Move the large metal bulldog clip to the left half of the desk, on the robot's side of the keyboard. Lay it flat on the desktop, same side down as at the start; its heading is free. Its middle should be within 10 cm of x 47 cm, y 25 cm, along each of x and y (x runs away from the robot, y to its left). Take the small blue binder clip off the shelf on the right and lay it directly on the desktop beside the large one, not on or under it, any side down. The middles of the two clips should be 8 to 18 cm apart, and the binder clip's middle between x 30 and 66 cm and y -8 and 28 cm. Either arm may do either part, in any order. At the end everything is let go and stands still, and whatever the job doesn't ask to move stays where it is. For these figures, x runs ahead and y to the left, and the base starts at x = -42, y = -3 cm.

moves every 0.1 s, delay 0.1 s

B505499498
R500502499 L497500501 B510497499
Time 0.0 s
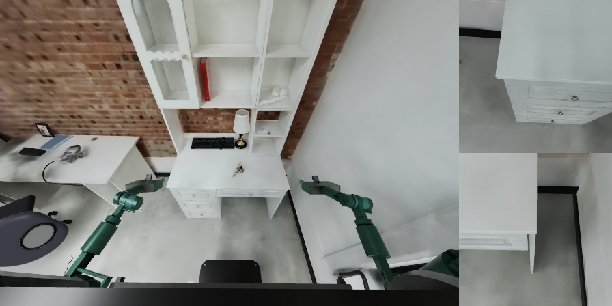C547 R623692373500569573600498501080e625640248 L390692374501568573600495503080e388640249 E500547

R500502499 L497500501 B514496499
B517495499
B518495499
B518495500
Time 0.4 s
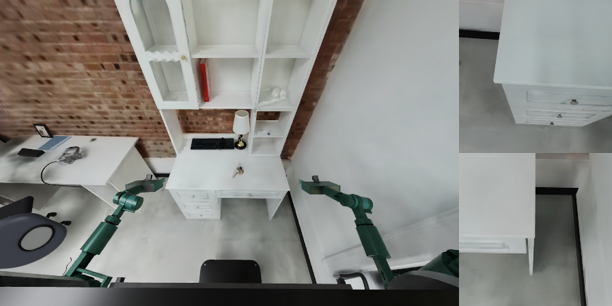C547 R623692373500569573600498501080e625640247 L390692374501568573600495503080e388640248 E500547

B519495500
B519495500
B519495499
B518495499
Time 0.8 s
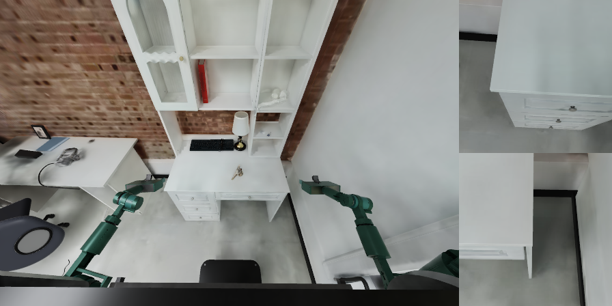C547 R623692373500569573600498501080e625640247 L390692374501568573600495503080e388640248 E500547

B518495500
B518495500
B518495499
B518495499
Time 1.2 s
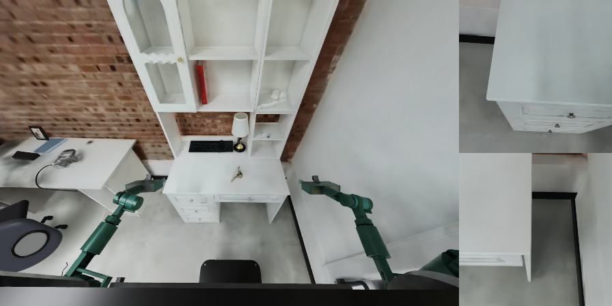C547 R623692373500569573600498501080e625640247 L390692374501568573600495503080e388640248 E500547

B518495499
B518495500
B519495500
B519495500
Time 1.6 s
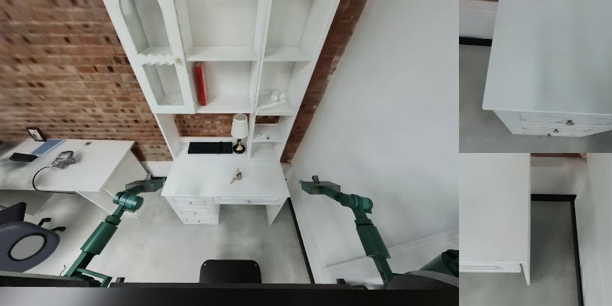C547 R623692373500569572600498501080e625640247 L390692374501568573600495503080e388640248 E500547

B519495499
B518495499
B518495500
B518495500
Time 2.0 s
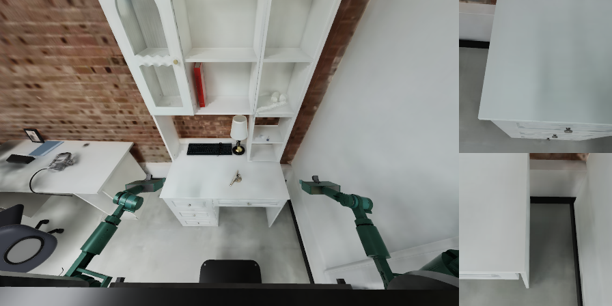C547 R623692373500569572600498501080e625640247 L390692374501568573600495503080e388640248 E500547

B518495500
B518495500
B518495499
B518495499
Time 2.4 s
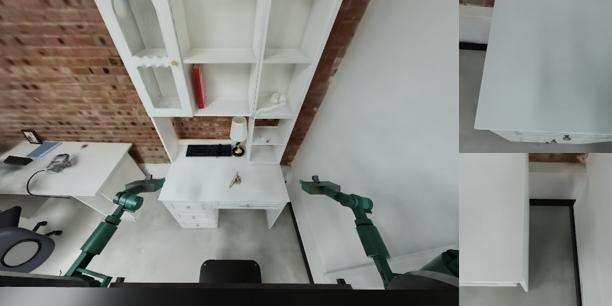C547 R623692373500569572600498501080e625640247 L390692374501568573600495503080e388640248 E500547

B518495499
B519495500
B519495500
B519495500
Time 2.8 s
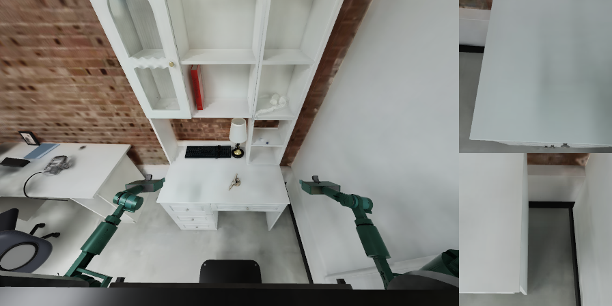C547 R623692373500569572600498501080e625640247 L390692374501568573600495503080e388640248 E500547

B518495499
B518495499
B518495499
B518495500
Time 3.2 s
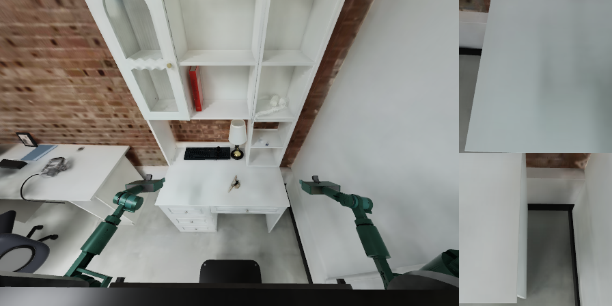C547 R623692373500569572600498501080e625640247 L390692374501568573600495503080e388640248 E500547

B518495500
B518495499
B518495499
B519495500
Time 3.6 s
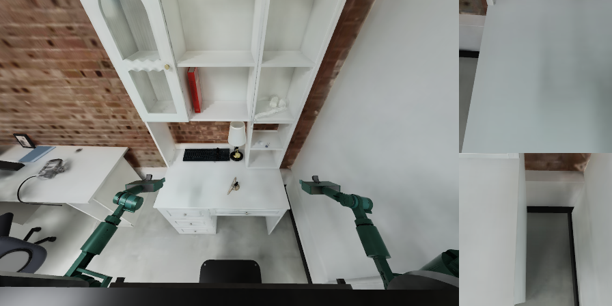C547 R623692373500569572600498501080e625640247 L390692374501568573600495503080e388640248 E500547

B519495500
B519495499
B518495500
B518495500
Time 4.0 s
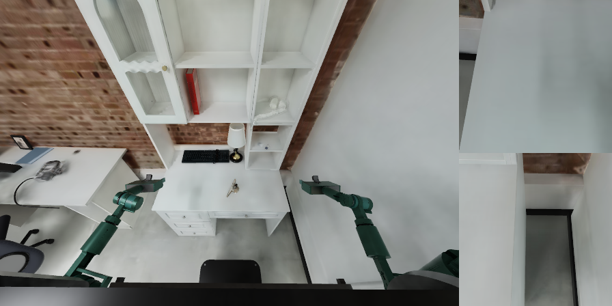C547 R623692373500569572600498501080e625640247 L390692374501568573600495503080e388640248 E500547

B518495499
B518495499
B518495500
B518495500
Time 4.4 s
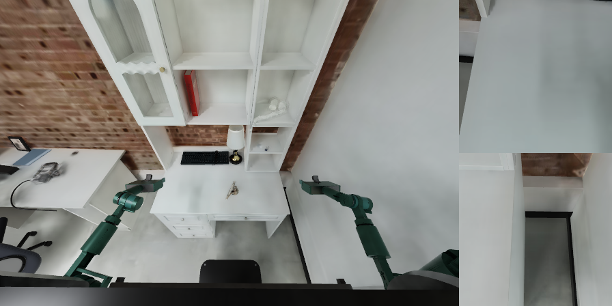C547 R623692373500569572600498501080e625640247 L390692374501568573600495503080e388640248 E500547

B518495499
B519495499
B519495499
B519495500
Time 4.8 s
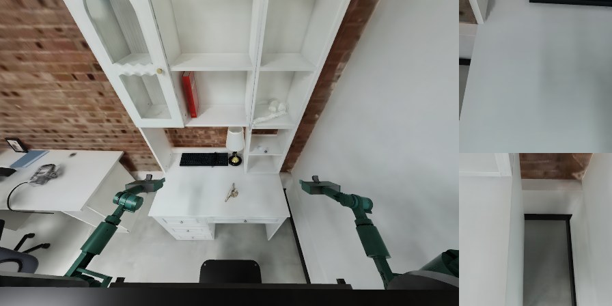C547 R623692373500569572600498501080e625640247 L390692374501568573600495503080e388640248 E500547

B518494500
B518494500
B518495500
B518495499
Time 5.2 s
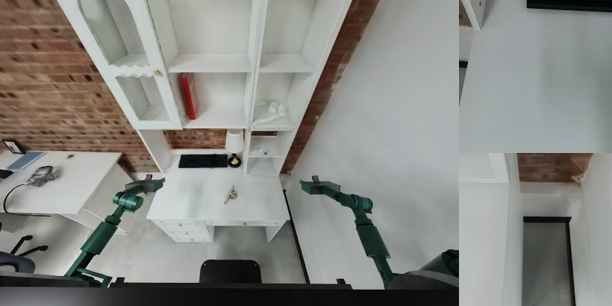C547 R623692373500569572600498501080e625640247 L390692374501568573600495503080e388640248 E500547

B519495499
B518495500
B519495500
B518495499
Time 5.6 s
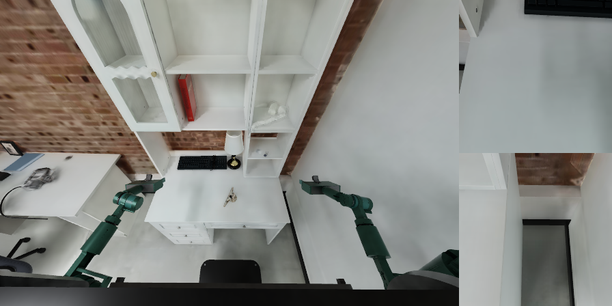C547 R623692373500569572600498501080e625640247 L390692374501568573600495503080e388640248 E500547

B518495499
B518495500
B518495500
B519495499
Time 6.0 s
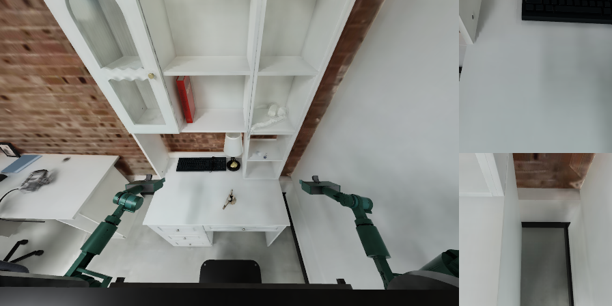C547 R623692373500569572600498501080e625640247 L390692374501568573600495503080e388640248 E500547

B519495499
B519495500
B518495500
B518495500
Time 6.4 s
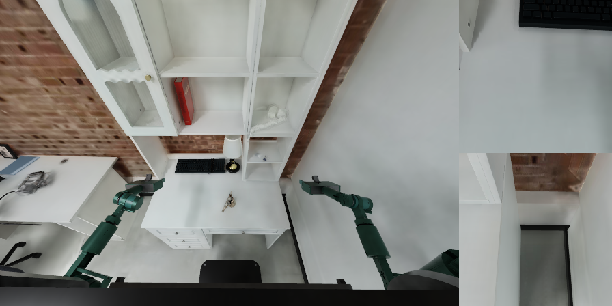C547 R623692373500569572600498501080e625640247 L390692374501568573600495503080e388640248 E500547

B518495499
B518495499
B518495499
B518495500
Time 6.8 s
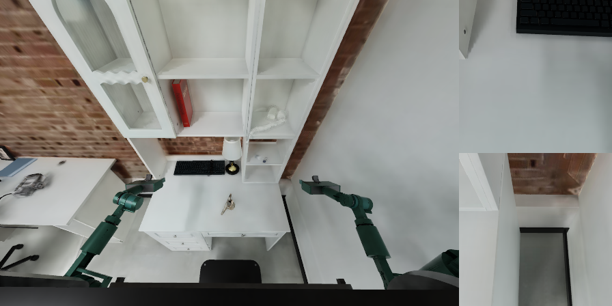C547 R623692373500569572600498501080e625640247 L390692374501568573600495503080e388640248 E500547

B518495500
B519495500
B519495499
B519495499
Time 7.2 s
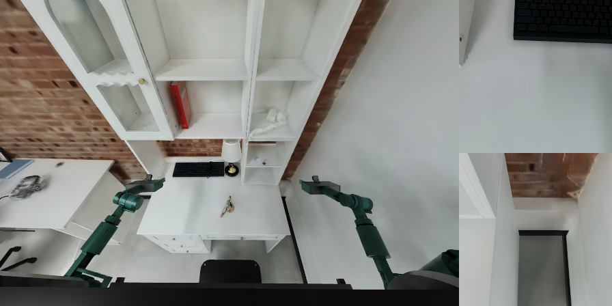C547 R623692373500569572600498501080e625640247 L390692374501568573600495503080e388640248 E500547

B518495500
B518495500
B518495499
B518495499
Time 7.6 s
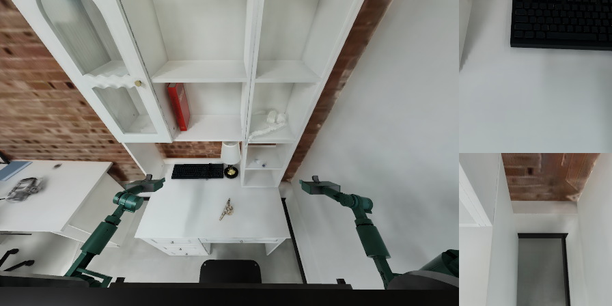C547 R623692373500569572600498501080e625640247 L390692374501568573600495503080e388640248 E500547

B518495500
B518495500
B518495499
B519495500
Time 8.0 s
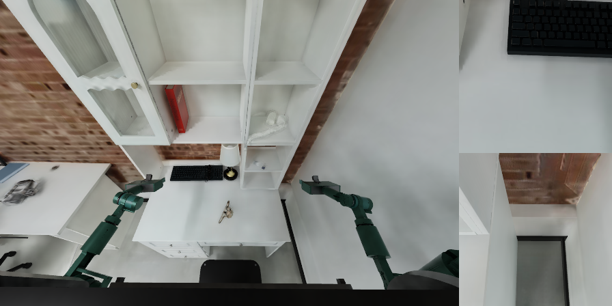C547 R623692373500569572600498501080e625640247 L390692374501568573600495503080e388640248 E500547

B519495500
B514496500
B509497500
hold
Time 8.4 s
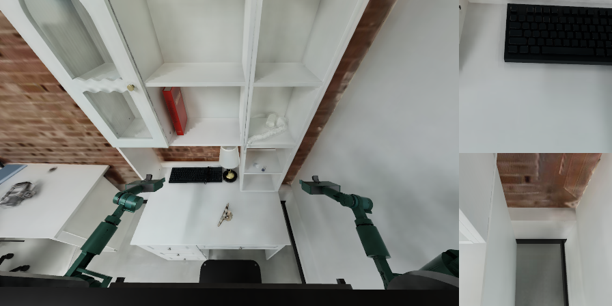C547 R623692373500569572600498501080e625640247 L390692374501568573600495503080e388640248 E500547

hold
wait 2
R500507500e500507500 L500507500e500507500
R500514500e500514500 L500514500e500514500
R500517500e500518500 L500518500e500518500
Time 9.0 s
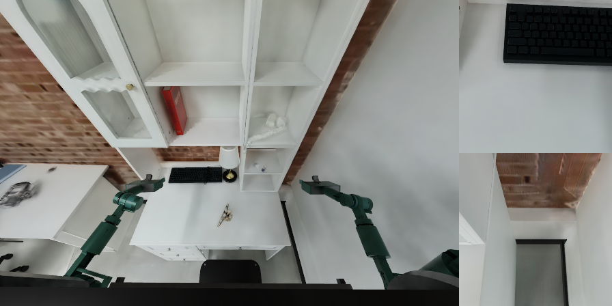C547 R623692373500569573600498501080e625640247 L390692374501568573600495503080e388640248 E500547

R499517500e500518500 L500517500e500518500
R499517500e500517500 L500517500e500517500
R500518500e500517500 L500518500e500517500
R500518500e500518500 L500518500e500518500
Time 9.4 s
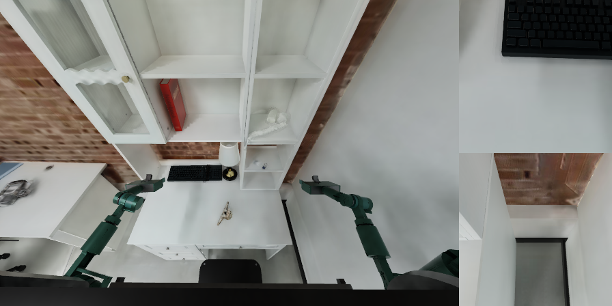C547 R623692373500569572600498501080e625640247 L390692374501569573600495503080e388640248 E500547

R500518500e500518500 L500518500e500518500
R500518500e500517500 L500517500e500517500
R500517500e500517500 L500517500e500517500
R500517500e500518500 L500518500e500518500
